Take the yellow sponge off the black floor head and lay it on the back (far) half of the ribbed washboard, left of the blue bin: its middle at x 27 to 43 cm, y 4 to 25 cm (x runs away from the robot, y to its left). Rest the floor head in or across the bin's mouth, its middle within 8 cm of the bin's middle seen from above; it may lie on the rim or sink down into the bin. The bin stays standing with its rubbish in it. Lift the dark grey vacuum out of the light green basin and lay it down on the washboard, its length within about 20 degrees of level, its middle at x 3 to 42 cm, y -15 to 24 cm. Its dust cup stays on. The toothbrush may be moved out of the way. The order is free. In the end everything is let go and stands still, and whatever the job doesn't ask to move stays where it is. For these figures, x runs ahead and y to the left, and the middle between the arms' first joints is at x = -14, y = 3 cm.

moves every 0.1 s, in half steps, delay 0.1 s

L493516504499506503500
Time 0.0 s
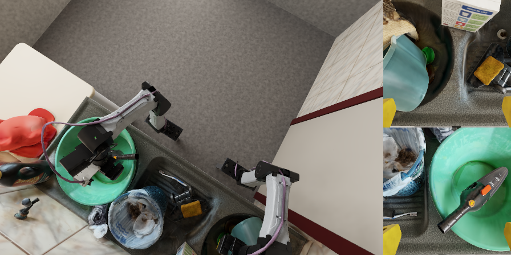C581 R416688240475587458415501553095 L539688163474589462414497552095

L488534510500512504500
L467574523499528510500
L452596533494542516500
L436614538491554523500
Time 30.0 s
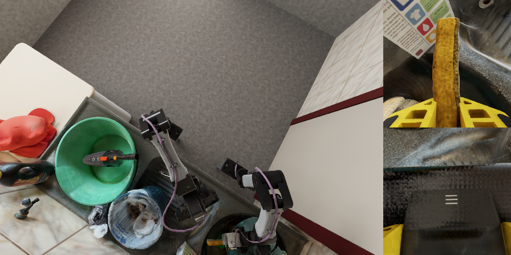C581 R504729202515589458411494455087 L541742152430563466489538592015

R513358454454502484490
R513366454454502484490
R496352453455502486490
R498354452455502486490
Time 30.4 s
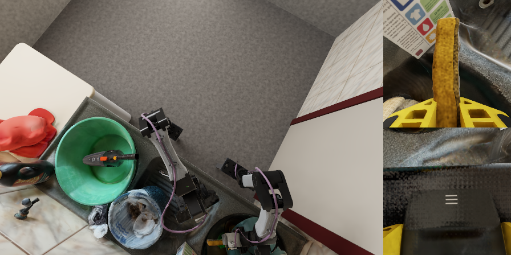C581 R504725202515589457412492454087 L541742152430563466489538592015

R501358450454502484490
R492350453454500484490
R496360456457500485490
R500364455456502483490
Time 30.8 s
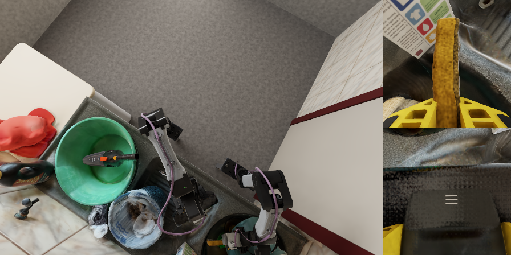C581 R501719200514589456412491454087 L541742152430563466489538592015

R494350457454500484490
R499358461457500485490
R502362458454500484490
R505370459454500484490
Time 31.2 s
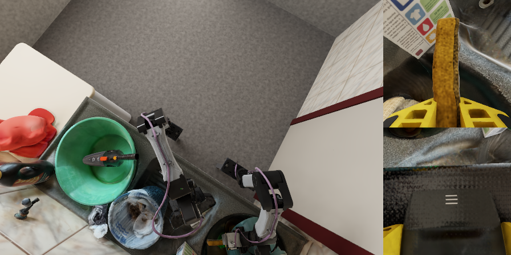C581 R499715199514588455412490454087 L541742152430563466489538592015

R482366457458500486490
R457352451458500486490
R463354450455500486490
R459360450456498487490
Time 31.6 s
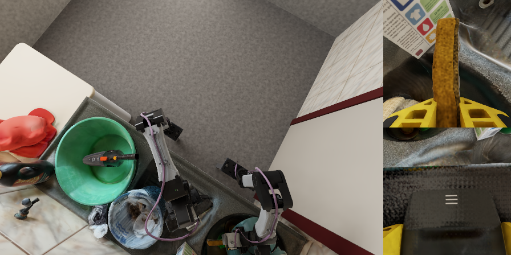C581 R492709197513587453411489455087 L541742152430563466489538592015

R477378460460496490490
R466378458462494489490 L476506511496504498500
R448386448462496489490 L452512518491510496500
R430394442466496491490 L432518527488514496500
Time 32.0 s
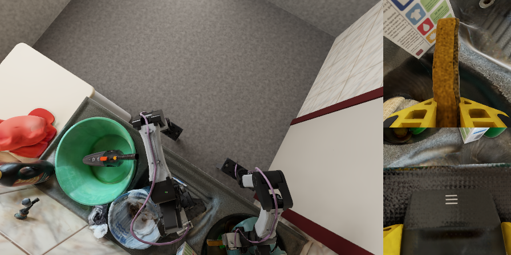C581 R485704196515587453412490454087 L539743153430563467491539592015

R446404444467496493490 L445512521488512496500
R451414446468492494490 L448506512483508496500
R450418447470490493490 L444506509481508496500
R439418444470490493490 L432510517478512495500
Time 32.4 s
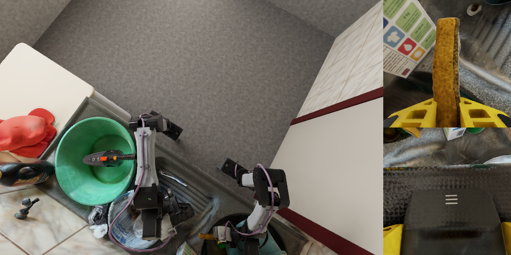C581 R473703192515588455411492454087 L529745158428563470500543590015

R447416446466494495490 L448506512482508497500
R445420447467492497490 L449506506481506496500
R445420447467492497490 L443508503479508497500
R437420441467490497490 L432512508476512496500
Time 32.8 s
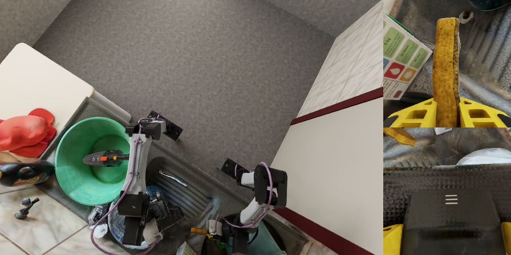C581 R461703189517589458411495454087 L519748162427563472509549587015

R444422448468492499490 L447514505482508497500
R441432452469492500490 L451520498483504496500
R442438454472492501490 L447522495482504497500
R434444452474490500490 L435528498482508497500
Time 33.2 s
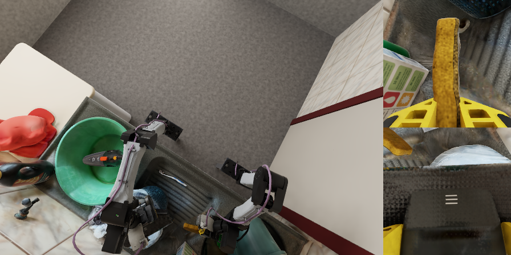C581 R450704185518590459412496454087 L510751164426562473517555582015

R446444452472492501490 L451522498485506498500
R446458459474492504490 L456520490483504499500
R449468464479492504490 L453518482481504500500
R443476458479492504490 L444524483481508500500
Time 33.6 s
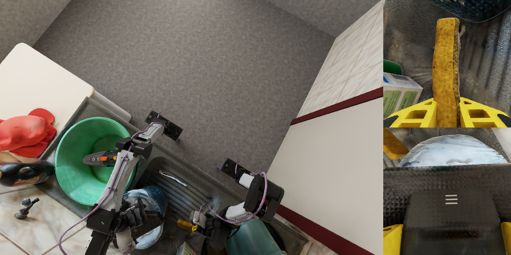C581 R439708183519591464412499452087 L503756165427563475523558578015

R453470456477492505490 L452514483482506502500
R469458465473494505490 L446510470478506502500
R490440469470494505490 L441512466476508503500
R500426469468496506490 L438520466478510502500
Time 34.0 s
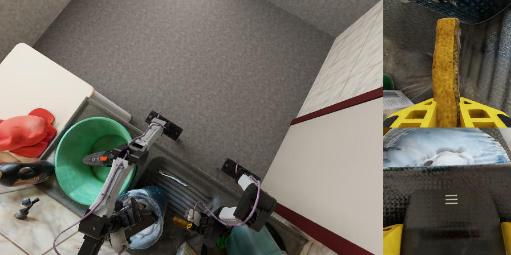C581 R432713182519593467413501451087 L495762164427564476527560575015

R503426467467496504490 L458512475481506503500
R502426466467498504490 L464504478481506503500
R501428464467498504490 L466502479483506503500
R500434467468498506490 L464506480483506503500
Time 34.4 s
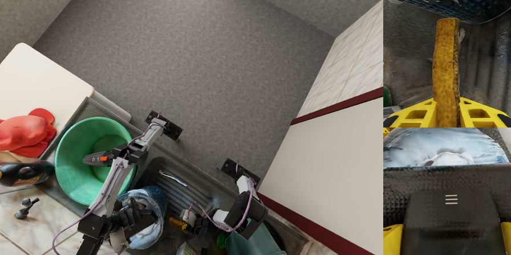C581 R433711181520591465413500450087 L490766161426563476530563572015

R500448474474498504490 L469508484485506502500
R499462484483500503490 L474506488487504501500
R502470492488500503490 L474504488487504501500
R501476497492500503490 L473502487487504501500
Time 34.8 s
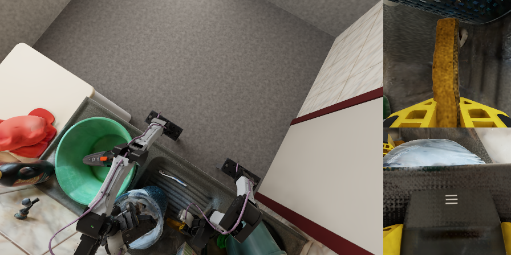C581 R432707178519588457414494450087 L487768160426562476532565569015

R502484499 L475506487488504500500
R501494502 L478506488488504500500
L483502492489502502500
L487500494491502501500
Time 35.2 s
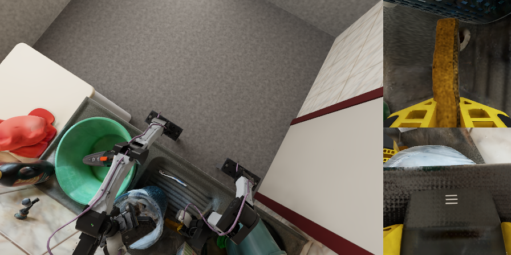C581 R433704178518587455414492450087 L485770159426562476533566568015

L488496496492502503500
L490496495492502503500
L491496496492502503500
L491498496492502503500
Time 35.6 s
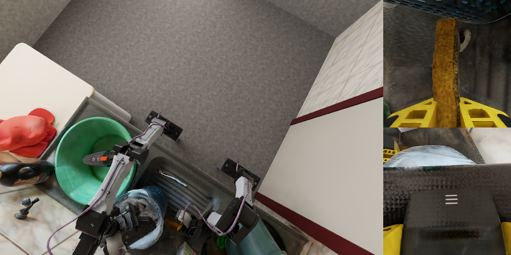C581 R433704178518587455414492450087 L485770158425562476533567567015

L491498496494500502500
L494498499
L496498498
L498498497
